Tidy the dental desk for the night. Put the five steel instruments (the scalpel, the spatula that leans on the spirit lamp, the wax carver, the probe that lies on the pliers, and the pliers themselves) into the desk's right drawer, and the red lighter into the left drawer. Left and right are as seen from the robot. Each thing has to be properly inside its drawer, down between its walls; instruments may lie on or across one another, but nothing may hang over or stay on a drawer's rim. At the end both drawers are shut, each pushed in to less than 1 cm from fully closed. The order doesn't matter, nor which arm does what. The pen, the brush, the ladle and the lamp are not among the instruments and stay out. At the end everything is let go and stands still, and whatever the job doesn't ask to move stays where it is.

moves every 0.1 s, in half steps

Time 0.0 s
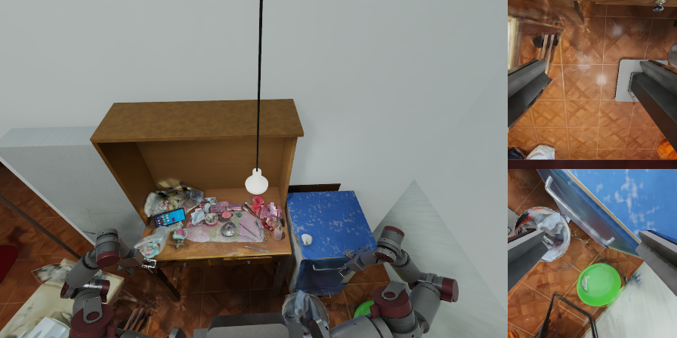C547 R610779361497596529571482568082e659735327 L378778350502600500600498508083e340730321

R492502503499502502500e494504504
R468506512500508509500e479516512
R436514519501516516500e459530523
R405520525499522522500e436542534
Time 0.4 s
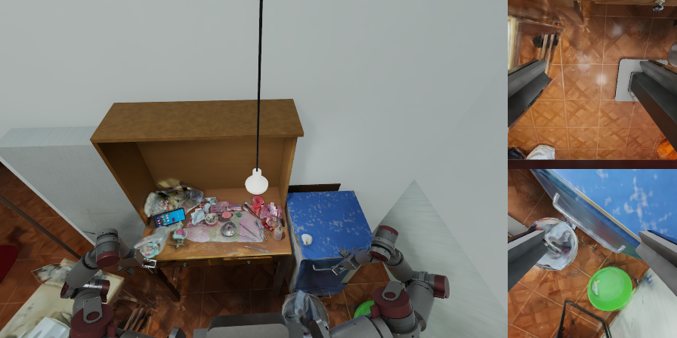C547 R601781363493595529580488559082e653739330 L378778350502600500600498507083e340730321

R379518528497524525500e415548542
R355516524497528530500e394550544
R336512517497530531500e378548541
R325504508495528531500e366540538
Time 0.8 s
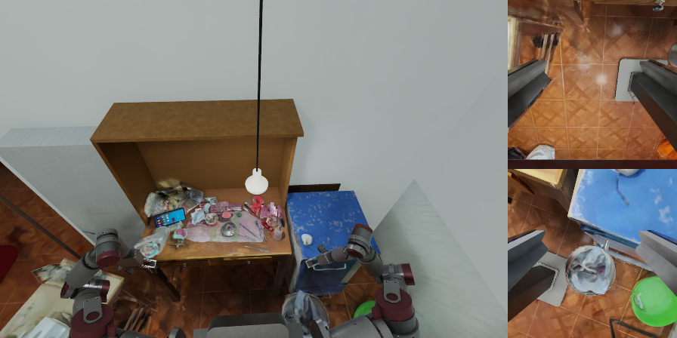C547 R571785368480593530592508537082e631748338 L378778350502600500600498507083e340730321

R319494497496528529500e357528529
R322486485496526527500e355518519
R329478475495524524500e360508509
R346474467496520523500e370500500
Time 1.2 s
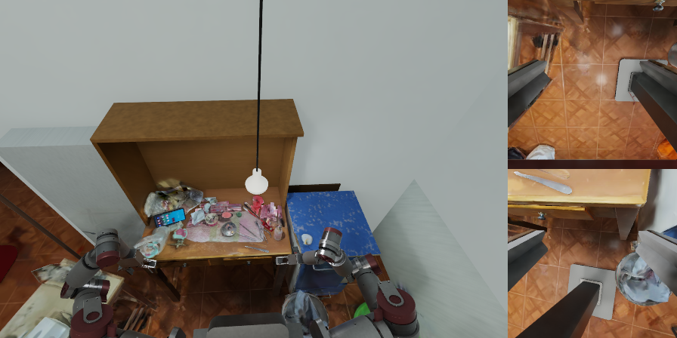C547 R537783365470590532595527514082e603752342 L378778350502600500600498507083e340730321

R365470463500516520500e388496491
R389472463501514516500e407492488
R417476469500508513500e432492489
R451482482500502509500e462496491
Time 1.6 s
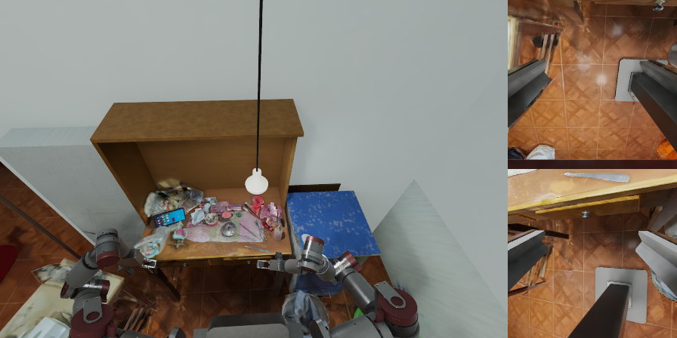C547 R517778359464587535593537505082e585751340 L378778350502600500600498507083e340730321

R481492494e484498497
R495498498
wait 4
R490504502e497502497
R472520509497500503500e497512488
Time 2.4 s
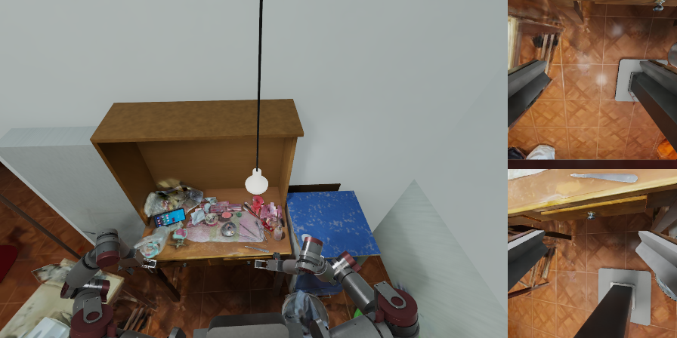C547 R513778359463586535592538504082e584752339 L378778350502600500600498507083e340730321

R452542518494502504500e501524474
R444566527493502506500e501534463
R442588535e506540454
R454606538500502500500e504540449
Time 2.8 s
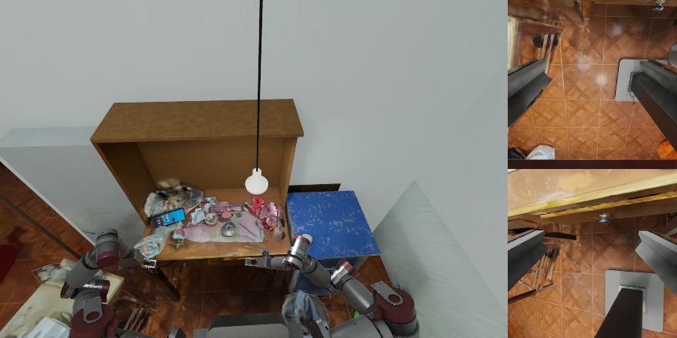C547 R502793367461586533591541503082e584758331 L378778350502600500600498507083e340730321

R467612533502502496500e504538449
R479608526502500495500e502532452
R491588516504500495500e505524460
R498556505e505516476
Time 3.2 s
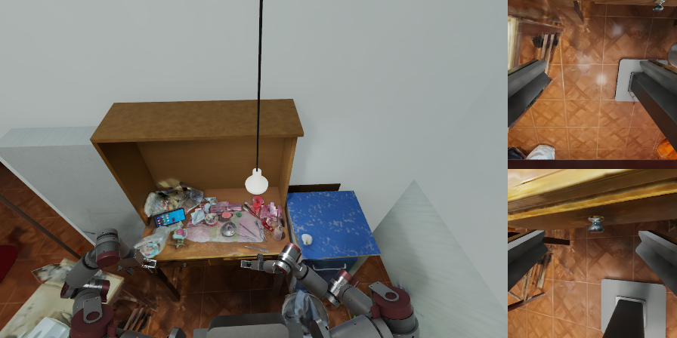C547 R498813372463586536592538504082e585764323 L378778350502600500600498507083e340730321

R500522500e502506490
R500504500
hold
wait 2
L509504500499502497500e501504498
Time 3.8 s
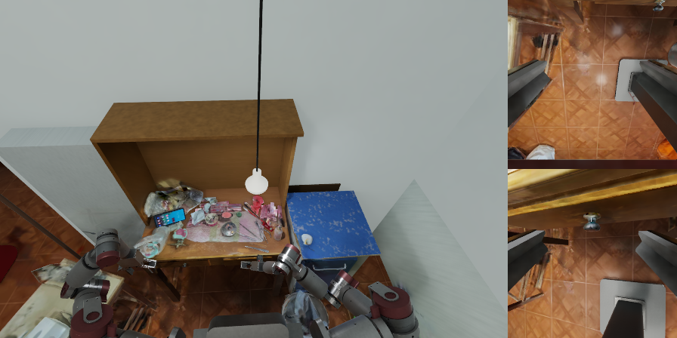C547 R498815372463586536593538504082e585764322 L379778350502600500600498507083e340731320

L533514500499506488500e505516494
L564526499498510475500e507532485
L593536499497514463500e511546476
L614540497496516456500e517556468
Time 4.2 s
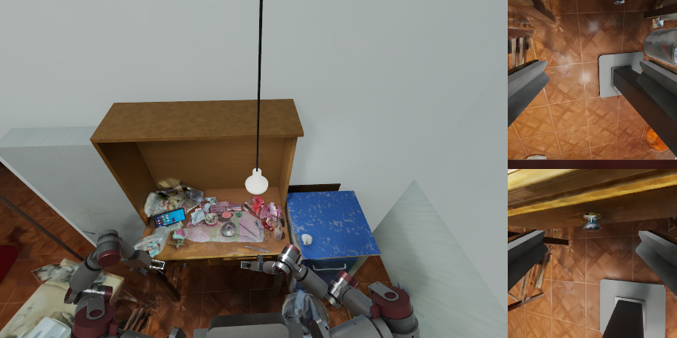C547 R498815372463586536593538504082e585764322 L394783350523597499597477498083e342738316

L625538500499512449500e520566456
L625534506502508444500e521572439
L613530512506502443500e521572426
L593530523510492445500e523570411
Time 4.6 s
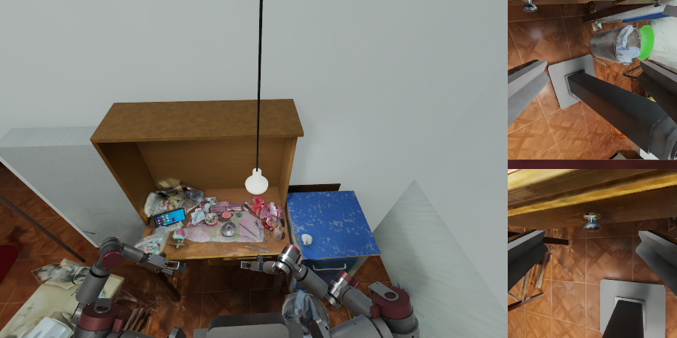C547 R498815372463586536593538504082e585764322 L420789354561579502579440490083e346752303

L564534534512482450500e525564402
L530544540512474459500e526554395
L495556540514468469500e526542391
L465566534514464480500e527530389
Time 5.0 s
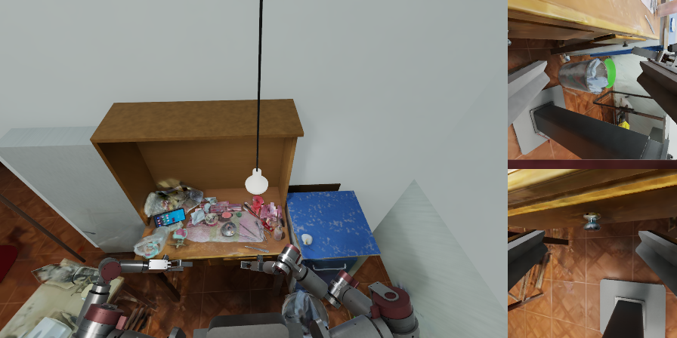C547 R498815372463586536593538504082e585764322 L423797365577558525561421493083e351762282

L441574524509464489500e525520397
L429574511509466495500e522510409
L429568501506470501500e519502421
L442556491501478503500e513500442
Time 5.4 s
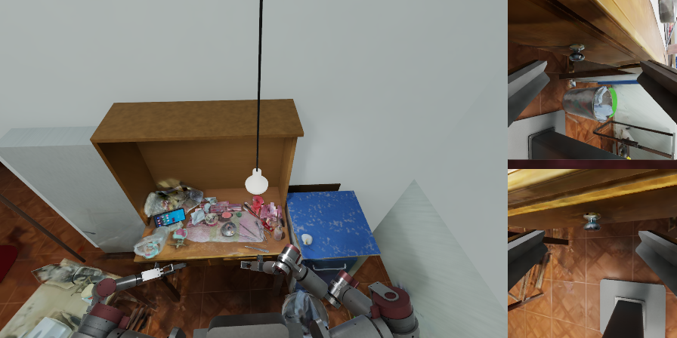C547 R498815372463586536593538504082e585764322 L409811368570554546560420501083e356765264

L465534491501488503500e508498468
L486514496e503500488
L498504499
hold
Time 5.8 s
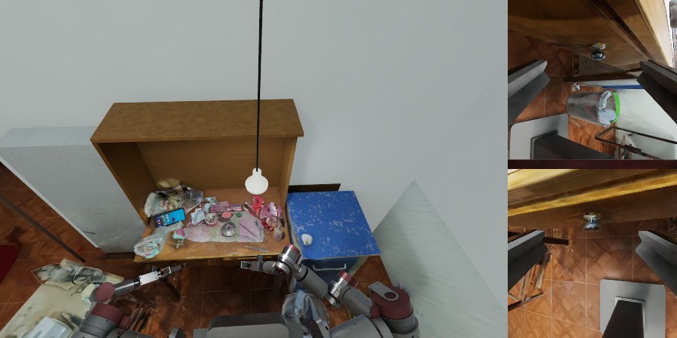C547 R498815372463586536593538504082e585764322 L406814367568554549561421503083e357765261

hold
hold
R497508503501498498460 L510504507498500499460
R495514506501498498460 L518508513498500499460
R494512508500498500470 L519506515500500500469
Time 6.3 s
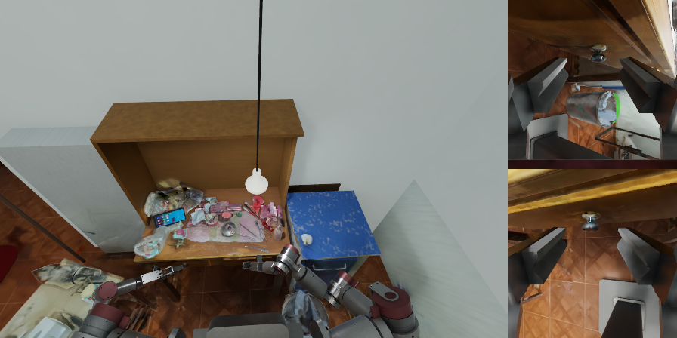C547 R497817373464586535593537505047e585764322 L408816369568555549561421504047e358765262

R494512508500500500489 L519508515500500500488
R494514508 L521510516
R494514508 L521508516
R498506505500500500468 L511502509500500500468
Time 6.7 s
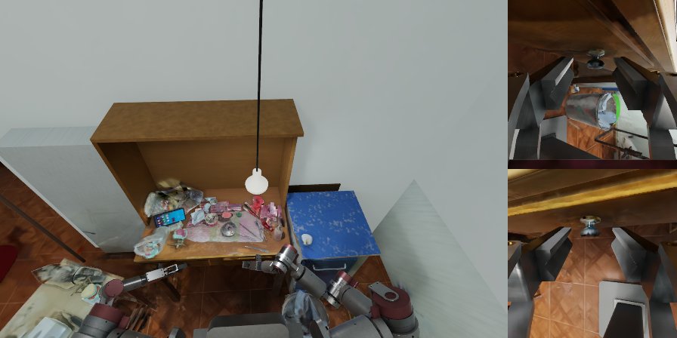C547 R496820374464586535593537504035e585764322 L412818372568555549561421504034e360767265

R499500502500500500468 L503500503500500500468
R498500499500500500481 L500500500500500500480
R500500500500500500494 L499500502500500500495
R500500500500500500494 L499500502500500500495
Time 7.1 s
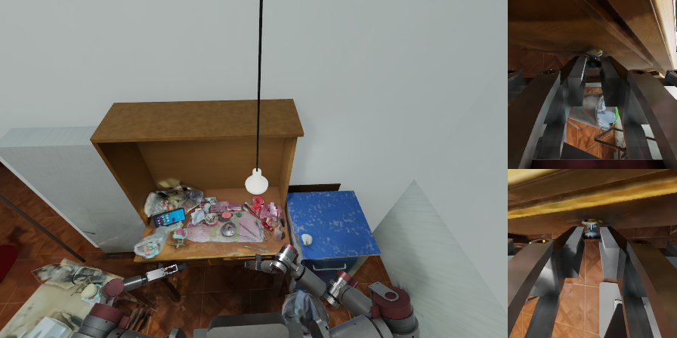C547 R496819375464586536593537505015e585764322 L412817372568555549561421504014e360767265

R500500500500500500494 L500500500500500500495
R500500491 L499500493
R501500483 L500500485
R502500477 L502502477
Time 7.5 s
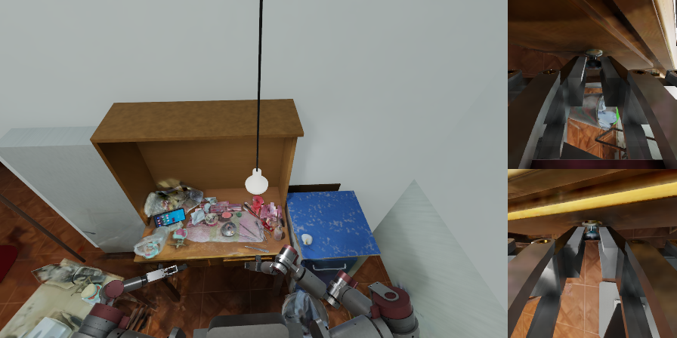C547 R496819373464586536593537505014e585765321 L412817370568555549561421503014e360767264

R502502472 L502502472
R500502471 L502500472
R501500470498498499504 L502502472
R503500470e506504496 L501502470
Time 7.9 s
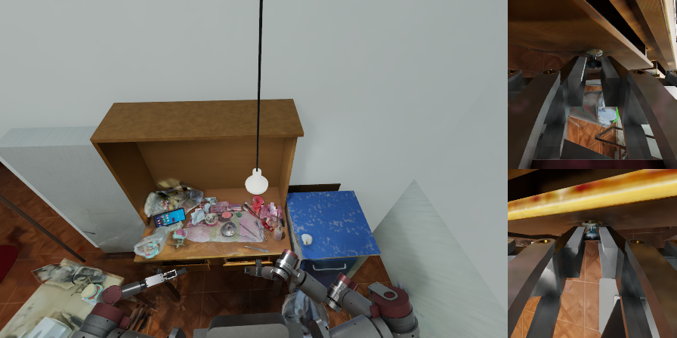C547 R496819367464586535593537505014e585766318 L412817365568555549561421503014e360766258

R503500470 L501500470
R501500474 L502502472
R501502474 L502502472
R500502471 L503500470
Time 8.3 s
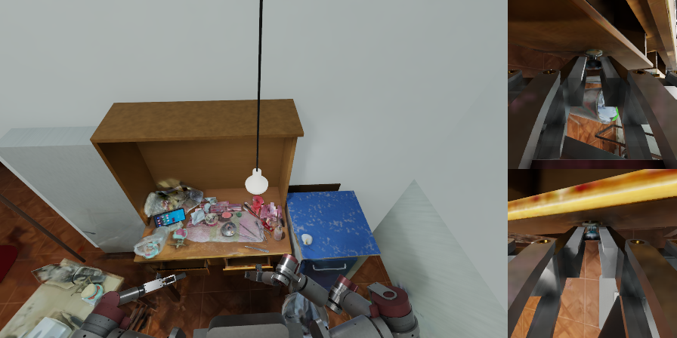C547 R497819362464586535593537505014e586767316 L413817359568555549561421503014e361764253

R501500470 L503502470
R503500470 L502502472
R503502470 L503500470
R503502470 L501502470
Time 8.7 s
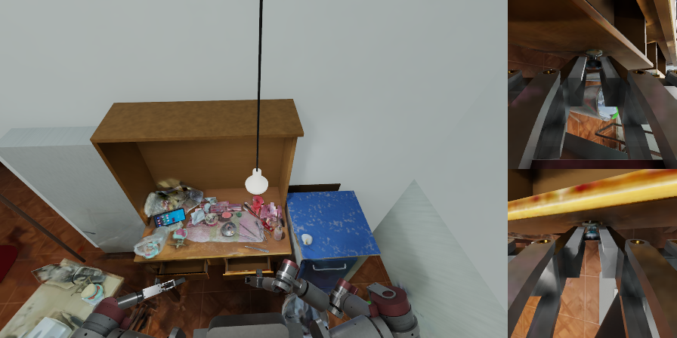C547 R497819355464586535593537505014e586769313 L413817353568555549561421503014e362763247

R500500471 L502502472
R502500472e503502497 L502500472
R503500470e505502498 L503500470
R502502472 L503502470
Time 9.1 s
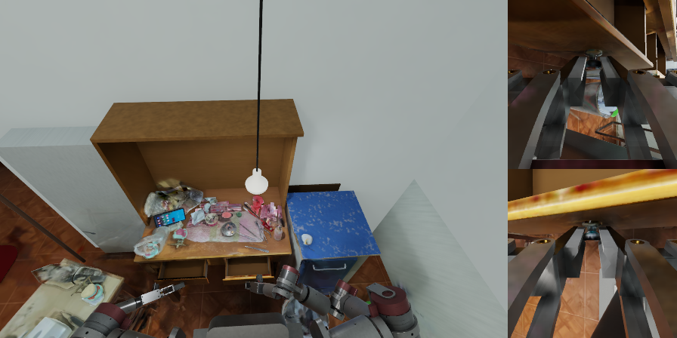C547 R497819349464586535593537505014e587769312 L413817348568555549561421503014e364760242

R502502472 L502502472
R503500470 L503500470
R503500470 L501500470
R502502472 L502502472
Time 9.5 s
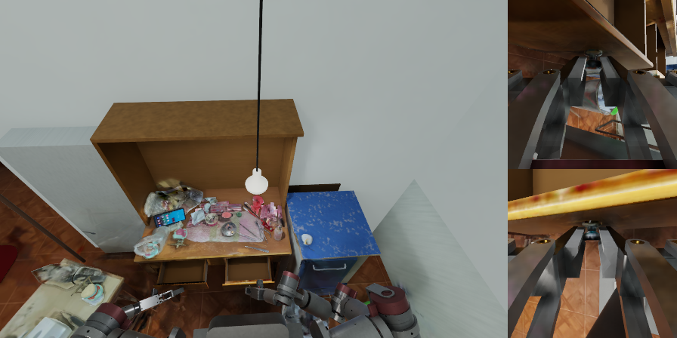C547 R498819344463586535593537505014e587770309 L414817342568555549561421503014e365758237

R502502472 L502502472
R503500470 L502500472
R501500470e501502498 L503500470
R502502472e500500500 L503500470
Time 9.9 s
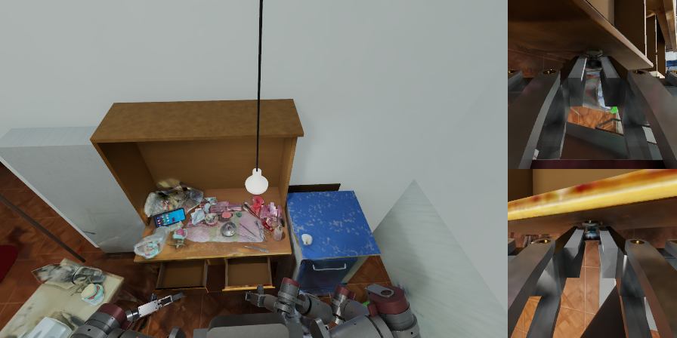C547 R498819338463586535593537505014e587771306 L414817336568555549561421503014e367755232

R502500472 L503500470
R503500470 L503502470
R502500472 L502502472
R500502485500500500523 L500500485500498500523
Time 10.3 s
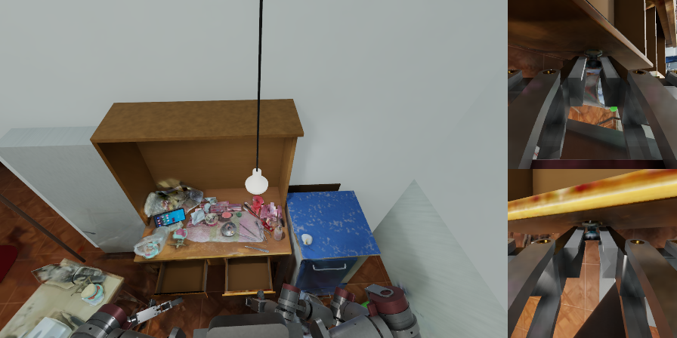C547 R498819332464586535593537505017e587772305 L414817331568555549561421503017e369753228

R500502496500500500523 L500500496500498500523
R501500498500500500516 L501500498500500500515
hold
hold
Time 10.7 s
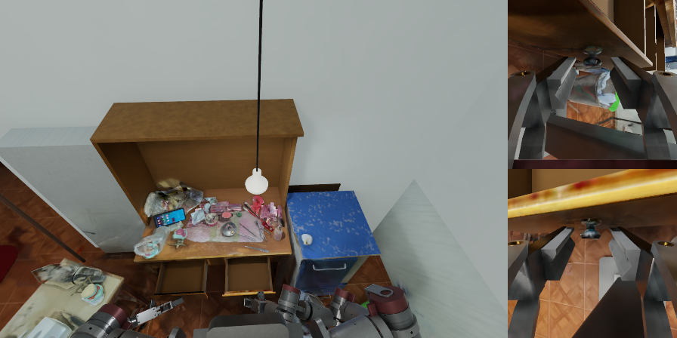C547 R498819332464586535593537505036e586771305 L414817330568554549561421504035e369752227

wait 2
R504456500500500500491 L493456497
R507410499500500500491 L485414495
R500398515505490498494 L492412507503508503500
R494402532509480495500e453458573 L503420523506514505500
